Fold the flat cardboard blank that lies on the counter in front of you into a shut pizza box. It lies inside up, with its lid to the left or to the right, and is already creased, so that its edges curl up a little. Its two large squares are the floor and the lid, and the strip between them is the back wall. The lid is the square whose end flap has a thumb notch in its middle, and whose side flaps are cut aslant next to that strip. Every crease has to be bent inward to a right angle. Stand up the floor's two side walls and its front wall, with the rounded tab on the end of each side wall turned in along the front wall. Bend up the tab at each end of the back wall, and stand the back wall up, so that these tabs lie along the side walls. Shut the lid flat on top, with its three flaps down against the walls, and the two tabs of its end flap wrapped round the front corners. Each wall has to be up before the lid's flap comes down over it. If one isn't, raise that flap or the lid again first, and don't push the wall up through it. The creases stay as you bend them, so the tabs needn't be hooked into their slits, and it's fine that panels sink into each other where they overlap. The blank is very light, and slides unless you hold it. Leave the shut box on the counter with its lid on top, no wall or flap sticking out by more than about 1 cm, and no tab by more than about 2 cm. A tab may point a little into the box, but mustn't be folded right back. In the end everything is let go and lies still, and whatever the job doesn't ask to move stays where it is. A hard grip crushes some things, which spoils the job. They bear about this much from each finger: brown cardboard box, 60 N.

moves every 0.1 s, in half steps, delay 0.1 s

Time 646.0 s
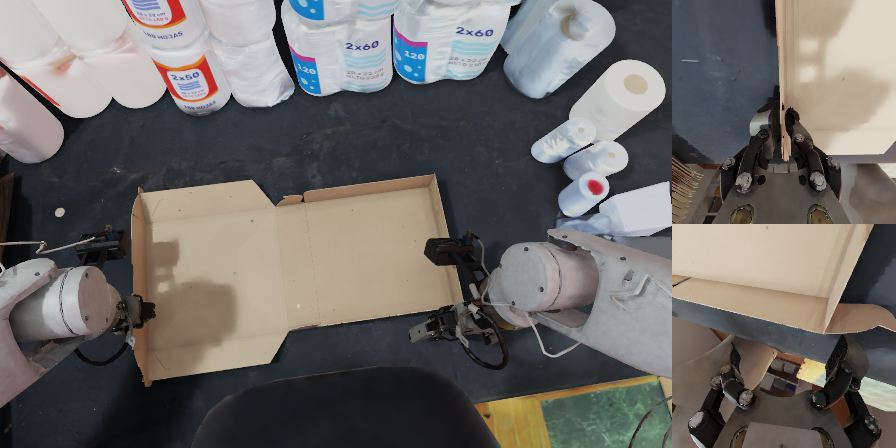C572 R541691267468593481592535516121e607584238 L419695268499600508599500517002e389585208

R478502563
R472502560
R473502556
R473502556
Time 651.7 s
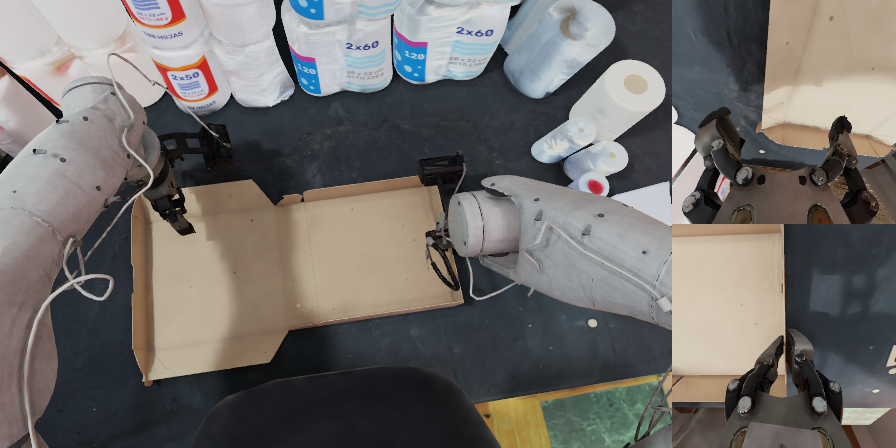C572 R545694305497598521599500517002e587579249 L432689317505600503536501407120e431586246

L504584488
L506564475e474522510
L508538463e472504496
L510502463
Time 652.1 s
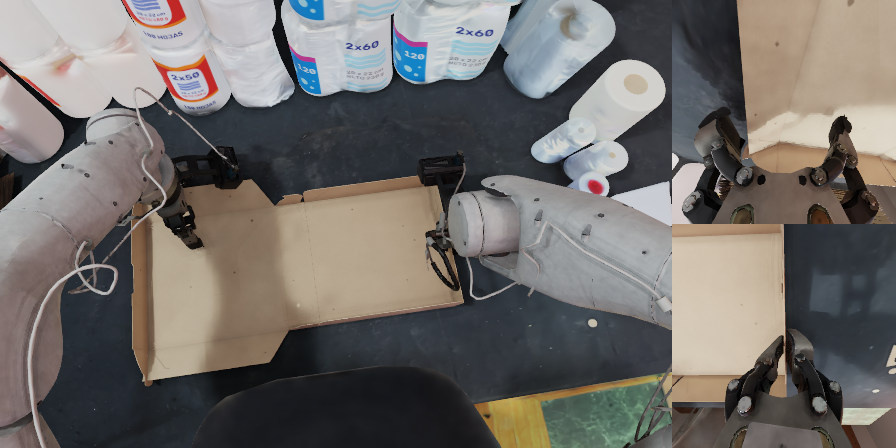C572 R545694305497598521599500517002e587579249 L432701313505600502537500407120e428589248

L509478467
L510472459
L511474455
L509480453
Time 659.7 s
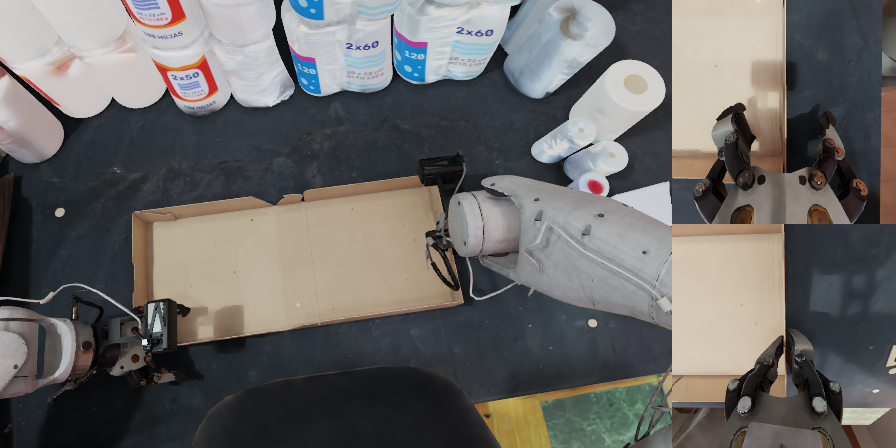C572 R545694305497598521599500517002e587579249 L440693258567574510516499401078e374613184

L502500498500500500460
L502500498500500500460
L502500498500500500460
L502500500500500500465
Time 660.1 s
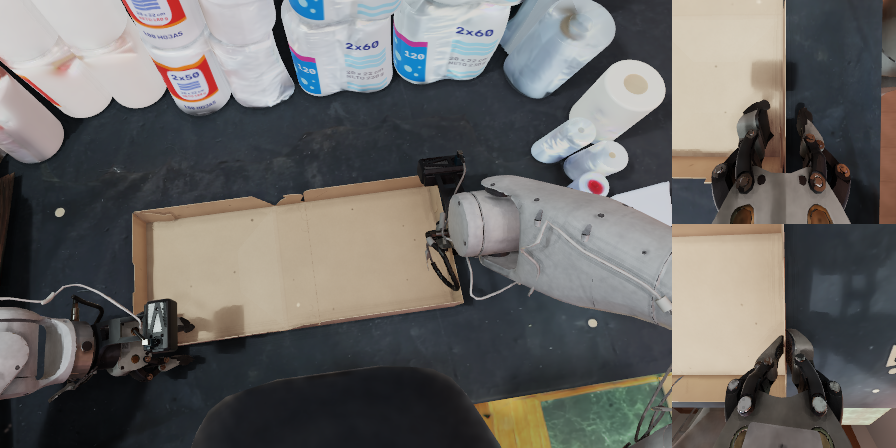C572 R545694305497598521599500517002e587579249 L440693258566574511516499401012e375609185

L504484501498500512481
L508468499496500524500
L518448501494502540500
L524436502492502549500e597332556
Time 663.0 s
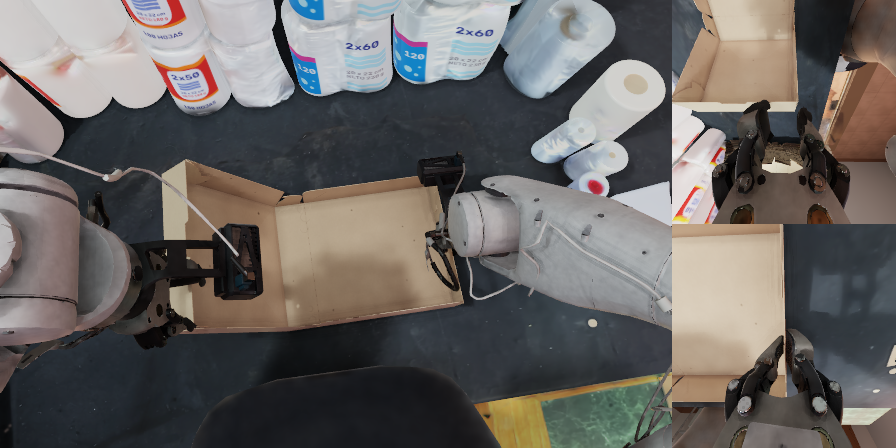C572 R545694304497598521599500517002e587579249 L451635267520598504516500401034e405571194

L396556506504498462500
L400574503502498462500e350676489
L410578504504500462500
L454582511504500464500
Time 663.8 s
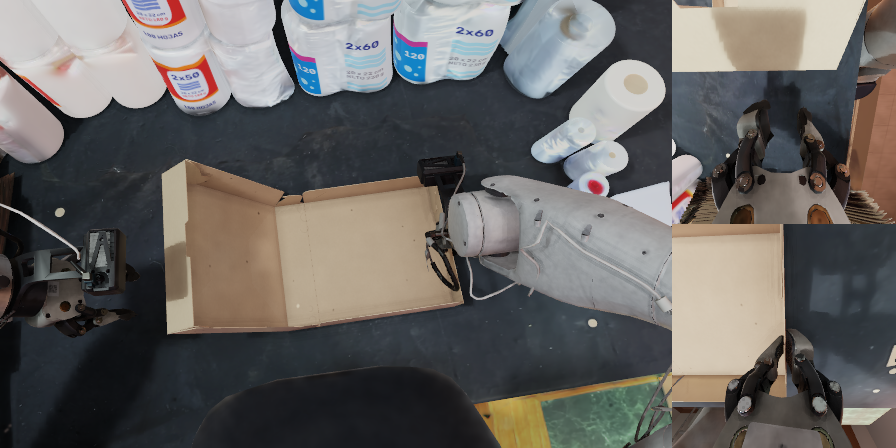C572 R545694304497598521599500517002e587579249 L432661273556582511517502402034e372619193

L572554507496502485500
L578498508498502498500
L577464510499502506500
L581448511500504510500
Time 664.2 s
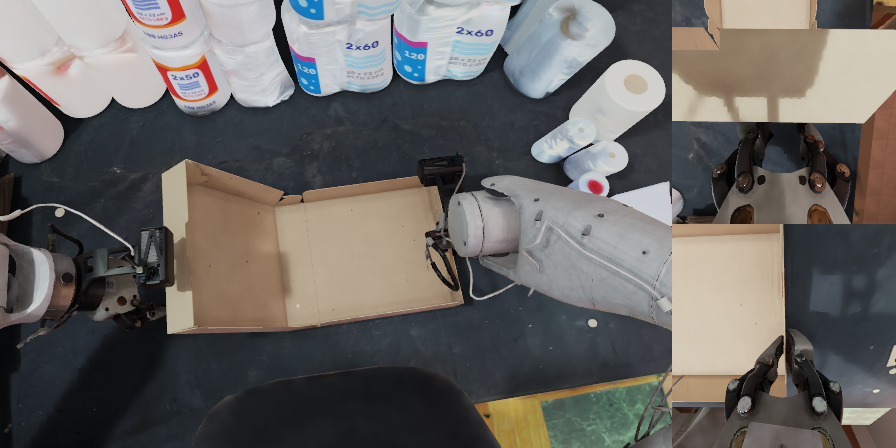C572 R545694304497598521599500517002e587579249 L447664275559580509517499402034e373619200

L581448513500502512500e526428565
L585456513500502512500e536412564
L583464515502502514500
L585470515500502514500
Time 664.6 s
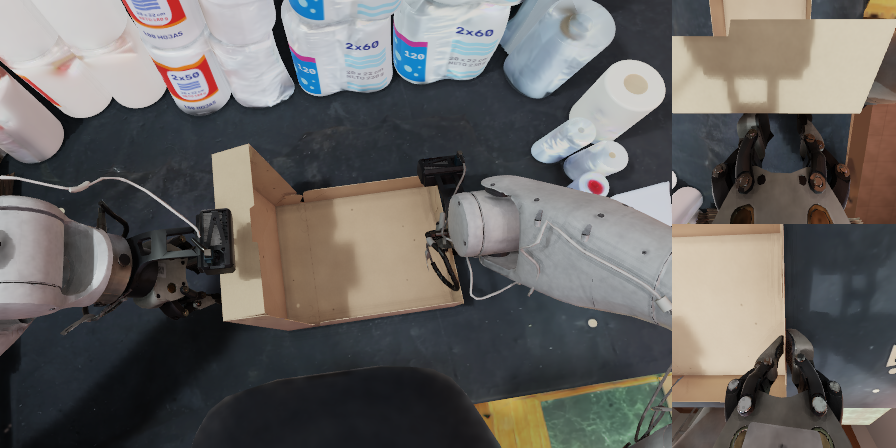C572 R546694305497598521599500516002e587579249 L464655278552585508517499401034e380607214

L589474516500502514500
L590478518500500512500e580410555
L591482516500500512500e592404545
L582490519499500516500
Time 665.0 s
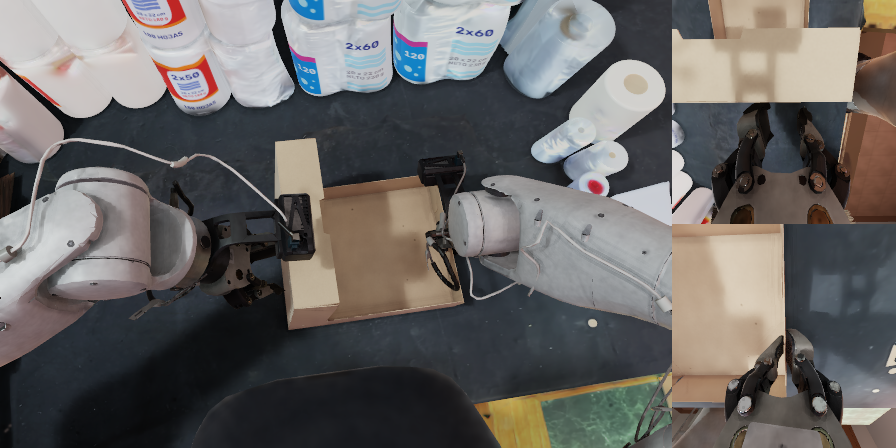C572 R546694305497598521599500516002e587579249 L485651281544590506516499401034e396591228

L588494520500500514500
L572500515500500510500e588450530
L557500511501500508500e575456514
L525500510
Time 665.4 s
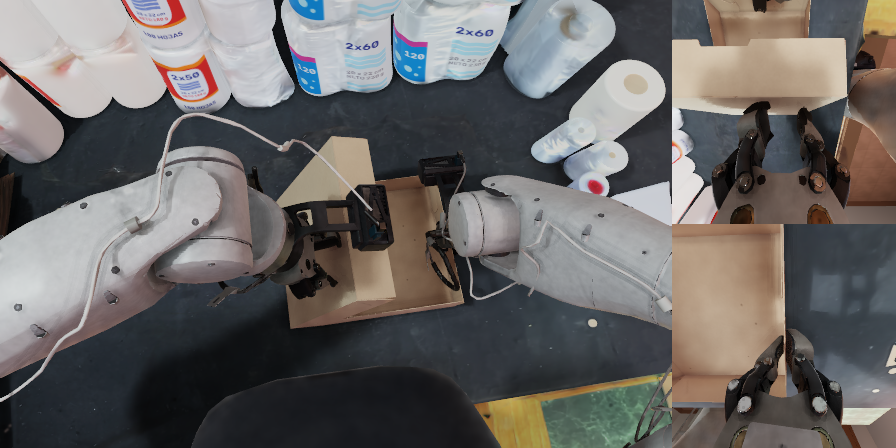C572 R546694305497598521599500516002e587579249 L499651283538592505516499401034e410583233

L507500505
L497500504
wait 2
R498484500500500500533
R498470500500500500533
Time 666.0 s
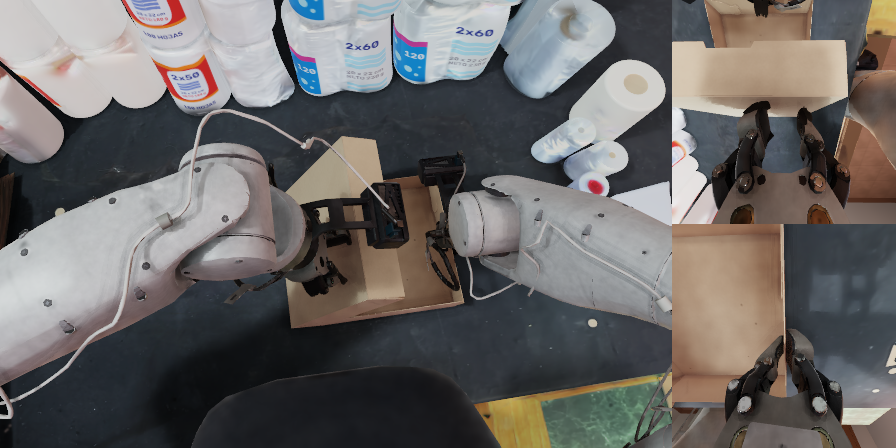C572 R546693304497598520599500516009e587578248 L499651283537593506517499401034e413581234

R500442502500500500525 L510500504
R503424505502500500507 L519504505
R530414513 L530508505e534484503
R558416515 L532508505e538482504
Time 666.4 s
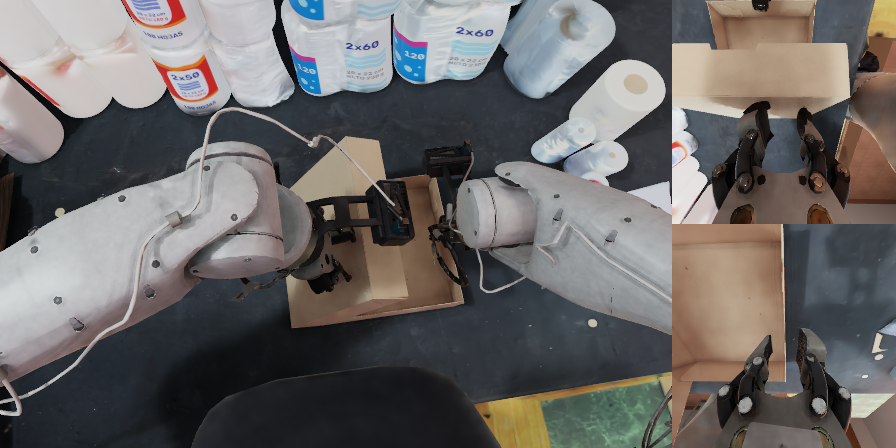C572 R548680304497598520598500518034e589575240 L502652284538592506517499401035e416580235

R582412519 L533512507
R590408520 L539516508
R594404521 L552524506
R594406521e516496448 L560530505
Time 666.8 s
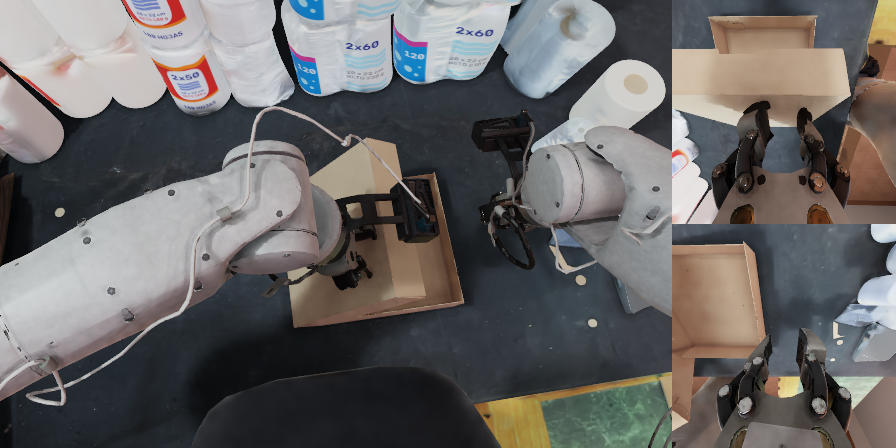C572 R565663307497598520598500518034e595573229 L510654286537593507517500402035e425579238

R592408521e512498459 L570542507498502502500e575504526
R594408519 L576550508e585508528
R571428515 L569560511499502506500
R551450512 L563566510
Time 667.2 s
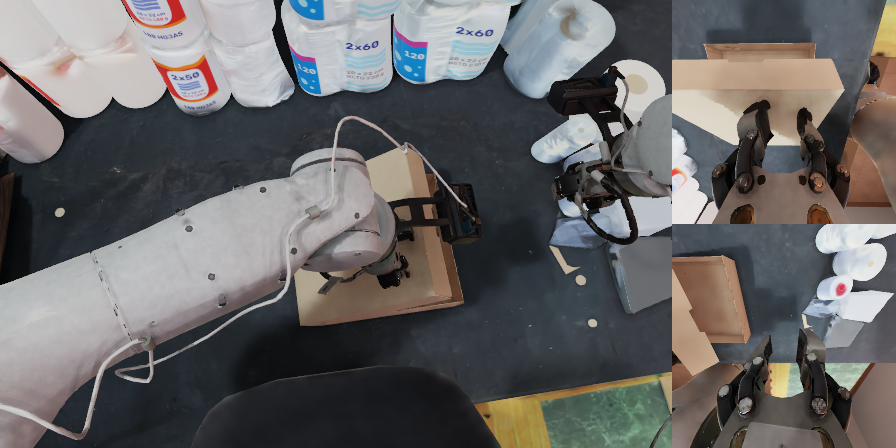C572 R583646311497598521599500517034e598573222 L526665289536593506516500401035e440582244

R524476504 L556568507
R510490502 L546568505
Re488492500 L540566504
Re486492500 L536564504
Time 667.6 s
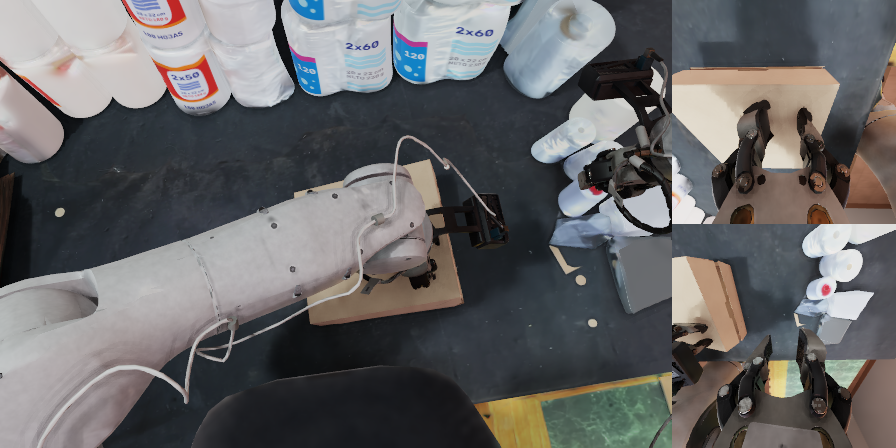C572 R585644311496598521599500517034e598573221 L534676290535593506516500401035e449588248

L528554500
L520544499
L510530500
L502522498
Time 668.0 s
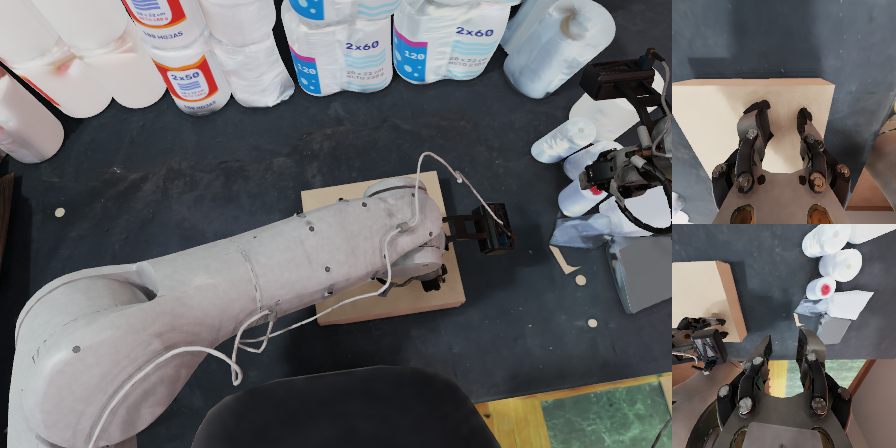C572 R585644311497598521599500517034e597572221 L539685291535593506516500401035e454593251

L500512498e494518511
Re490494500 L500506498e494516509
Re490494500 L503502494
L503502496
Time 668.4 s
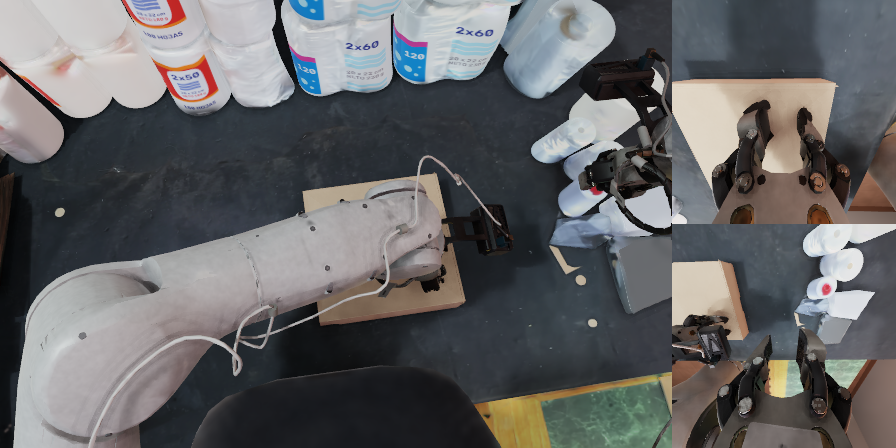C572 R585643311497598521599500517034e596572221 L538686291535594506516500401035e454595252

hold
hold
hold
R500502500500500500540 L494476497500500502540
R500500500500500500540 L488452496500500502540
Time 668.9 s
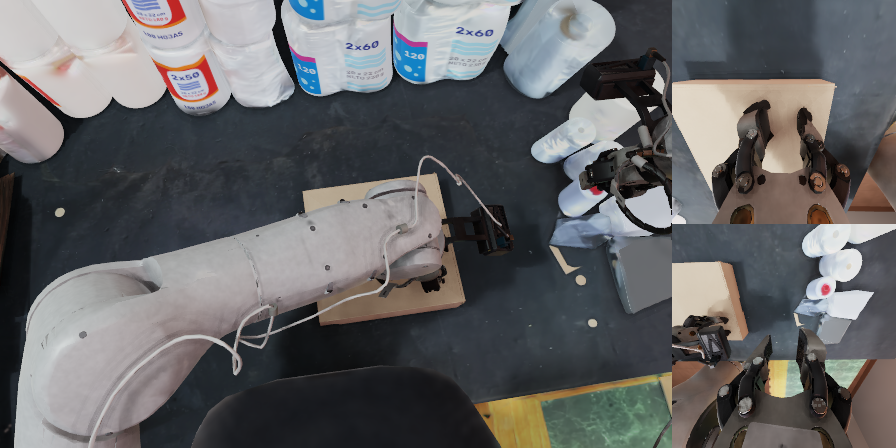C572 R585643311497598521599500516047e596571221 L538685290534594505516499401047e452593252

R500500500498500500540 L478420499500500500540
R498500500498500500540 L464406498500500500540
R498500500500500500540 L429420499502500498540
R498500500500500500527 L397442496502500498529
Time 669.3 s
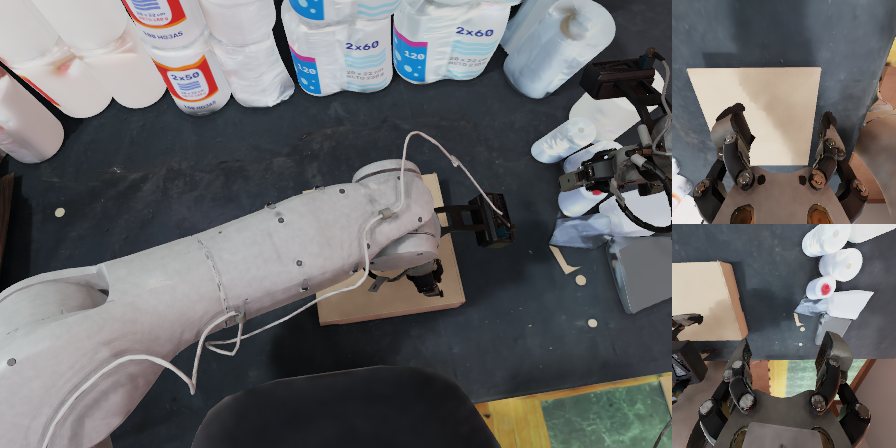C572 R585644311497598520599500517109e596571221 L530669290535594505516499401107e443587247

R500500500500500500511 L372462492502500500513
L362470490
Re486492500 L358472490e396474441
Re484492499 L360472490e401482434
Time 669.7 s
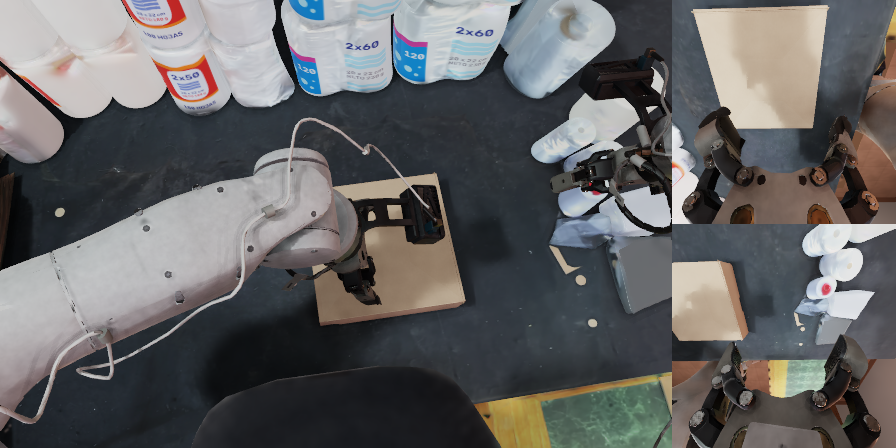C572 R584643311496598521599500517119e595571221 L503663288535594505515499401120e422581238

L359470494
L358472492
L365472493
L372474492
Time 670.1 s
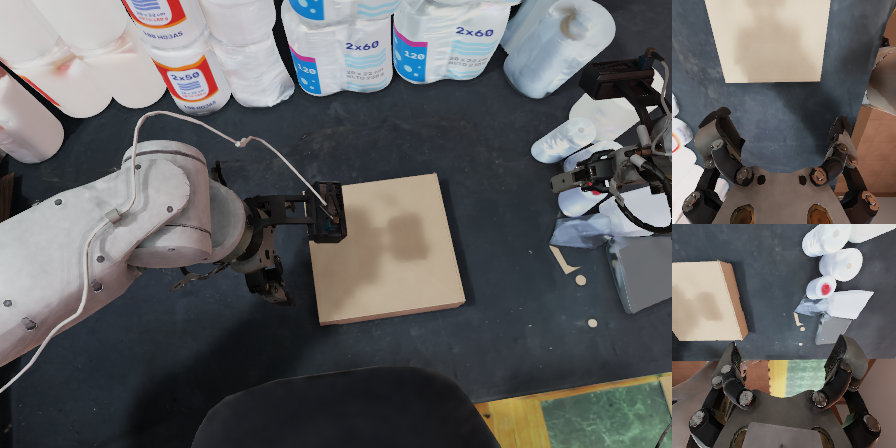C572 R585644311497598520599500516119e594570221 L475657286534594505515500401120e404581226

L406480495
L436486498
L470492497
L490496500
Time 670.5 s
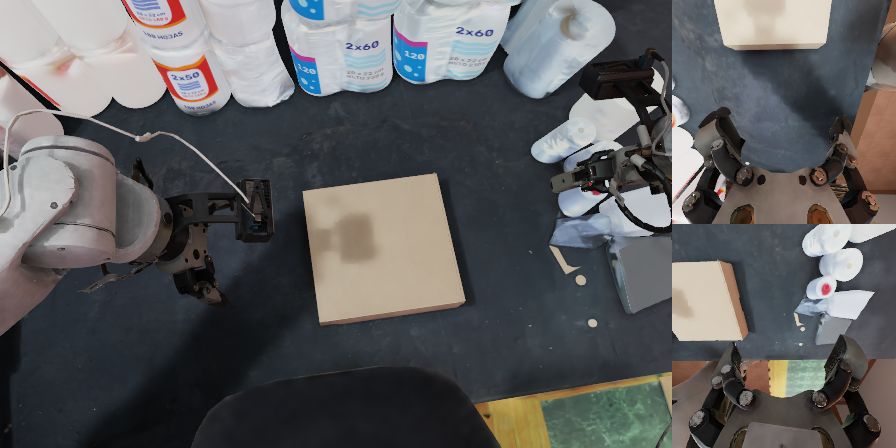C572 R585644311497598520599500517119e594570221 L461654285535594505516500401120e395584218

hold
hold
hold
hold
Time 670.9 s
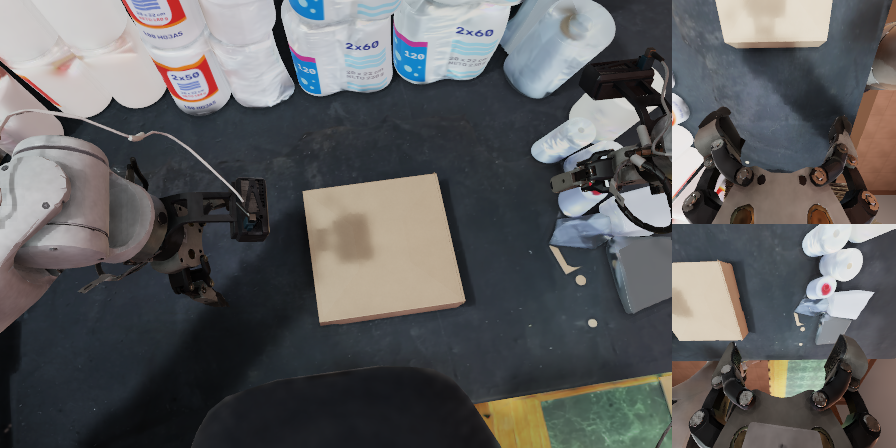C572 R585644311497598520599500517119e594570221 L461654285535594506516500401120e395584218

hold
hold
hold
hold
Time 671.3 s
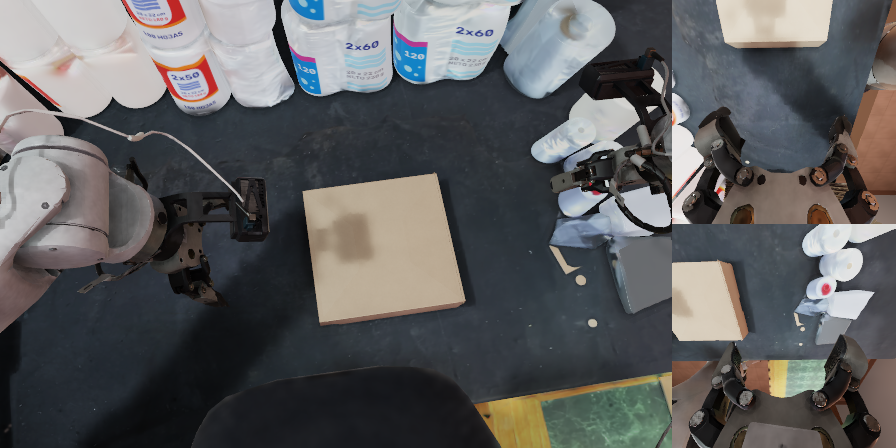C572 R585644311497598520599500517119e594570221 L461654285534594506516500401120e395584218

hold
hold
hold
hold
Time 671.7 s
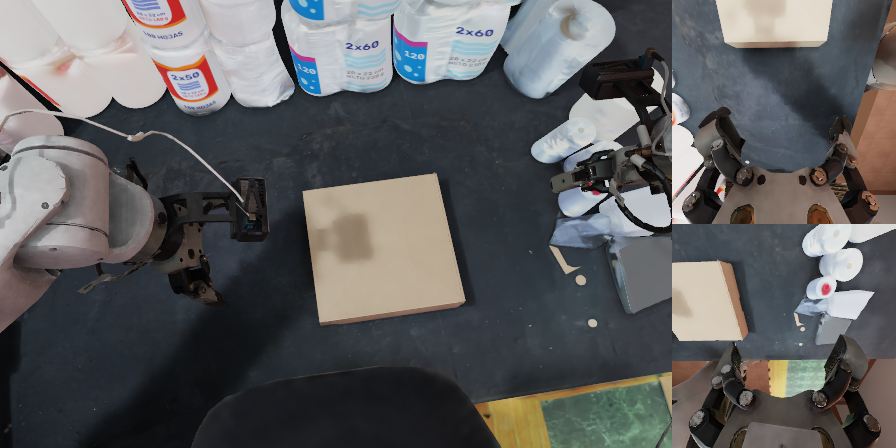C572 R585644311497598520599500517119e594570221 L461654285534594506516500401120e395584218

done
